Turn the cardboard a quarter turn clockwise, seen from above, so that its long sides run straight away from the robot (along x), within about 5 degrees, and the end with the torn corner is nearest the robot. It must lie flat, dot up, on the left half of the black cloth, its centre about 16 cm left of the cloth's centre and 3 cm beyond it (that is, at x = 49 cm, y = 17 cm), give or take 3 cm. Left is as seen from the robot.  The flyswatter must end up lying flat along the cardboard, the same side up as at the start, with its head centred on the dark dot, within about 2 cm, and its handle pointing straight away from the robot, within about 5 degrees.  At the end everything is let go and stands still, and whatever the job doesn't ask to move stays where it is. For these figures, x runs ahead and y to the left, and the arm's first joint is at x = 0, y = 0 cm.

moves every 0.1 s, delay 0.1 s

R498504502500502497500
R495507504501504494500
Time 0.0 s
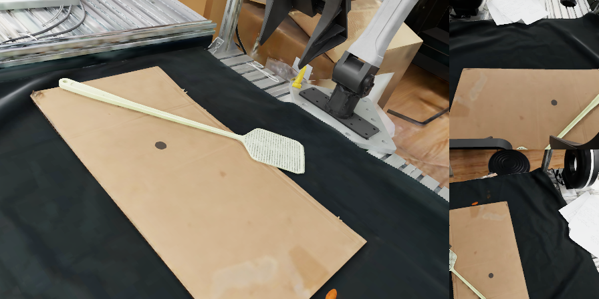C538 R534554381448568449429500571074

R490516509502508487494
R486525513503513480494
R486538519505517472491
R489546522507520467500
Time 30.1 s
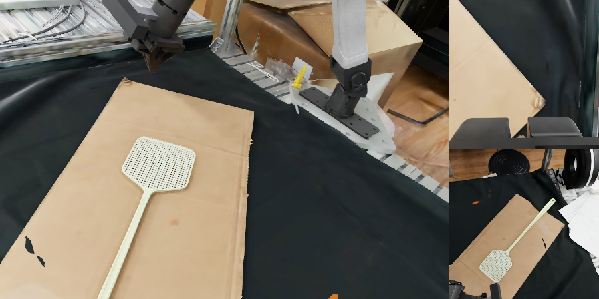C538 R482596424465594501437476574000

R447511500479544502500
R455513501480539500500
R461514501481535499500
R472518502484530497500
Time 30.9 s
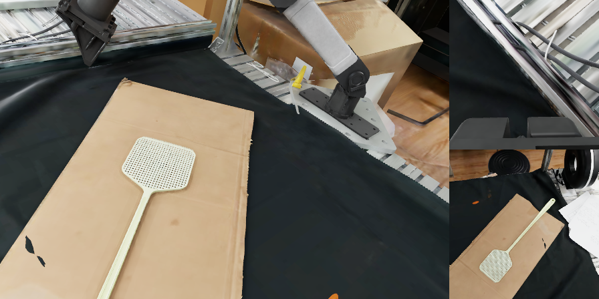C538 R454599422456590495494503600000

R519528506499504491500
R518523506500503492500
R512510505499503496500
R507502505
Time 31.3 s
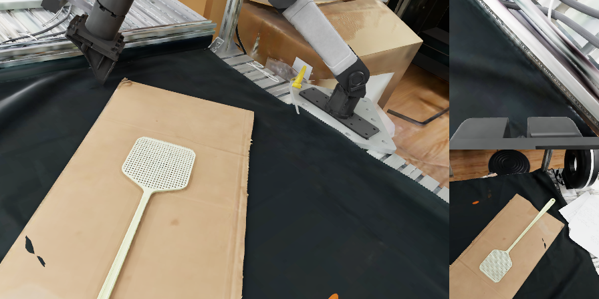C538 R461608423466594495498504600000

R507500504499502500500
R506497504500502500500
R505498504
R503498505
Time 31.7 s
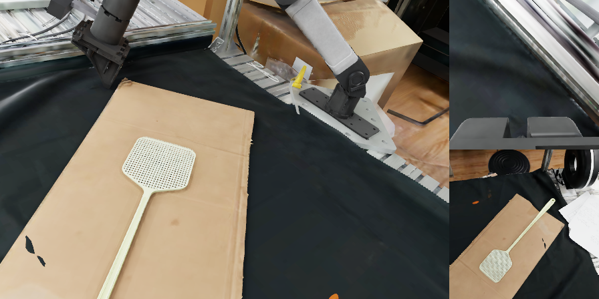C538 R463610423468595495498504600000

R503498506
R501498506
R501498505
R501498505
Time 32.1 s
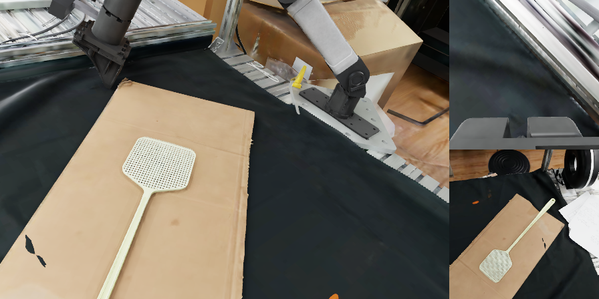C538 R464610423468595495499504600000

R501498505
R501498505
R501498504
R500498503
R499498503
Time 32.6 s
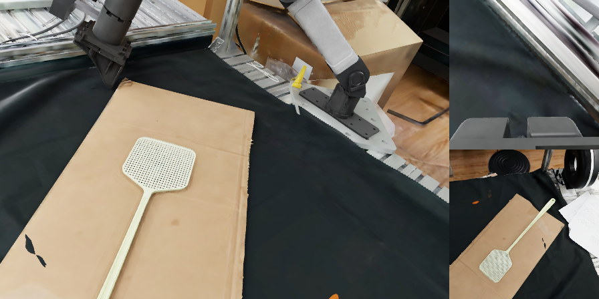C538 R464610423468595495499505600000

R499498503
R499498503
R499498502
R499498501
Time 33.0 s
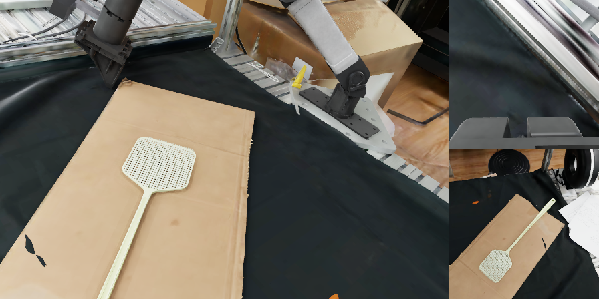C538 R464610423468595496500505600000

hold
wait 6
R505499499
R510499498
R514500498500500499500
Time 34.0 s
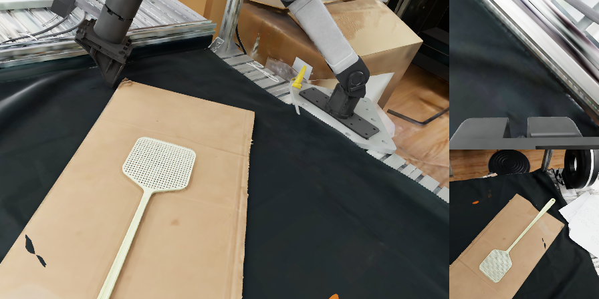C538 R465609424469595496500505600000

R512501497
R512503497499502499500
R516505497499504497500
R523506495499506494500
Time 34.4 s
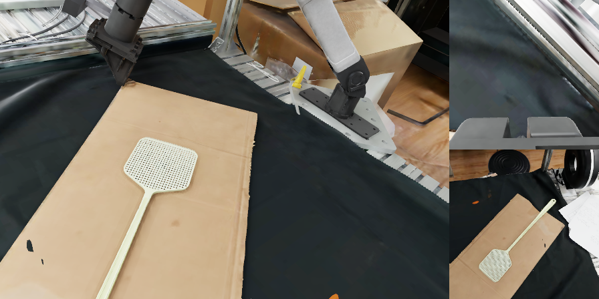C538 R470608424470595496501505600000

R528506494499507493500
R536506492499509491500
R542506490499509489500
R545505487500510488500
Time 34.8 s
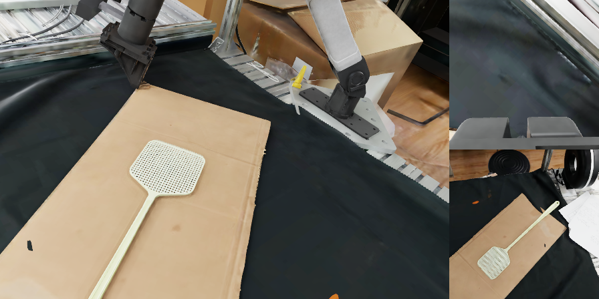C538 R477608425475597497507505600000

R548506486500511487500
R549506485500511486500
R550506485500511486500
R544506486500511489500
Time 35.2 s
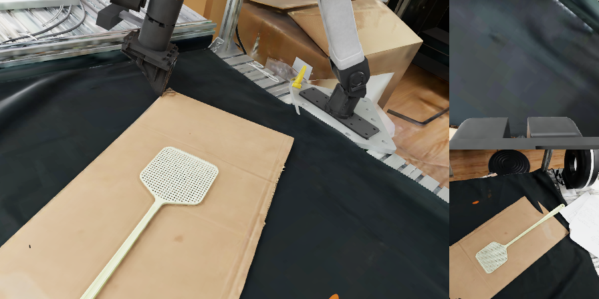C538 R490608422484599499517503598000

R540506487500510491500
R532506488500508494500
R524506490500507496500
R514506493500505498500
